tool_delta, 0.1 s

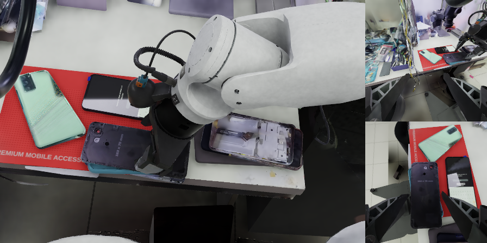R 15 665 364, -38 92 7, 16 0 99, 81. L -244 557 240, 25 59 77, 95 -1 -30, 82. Camera 711, 10 85 52, 99 -12 0

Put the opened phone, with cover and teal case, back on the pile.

R498501503500500500501
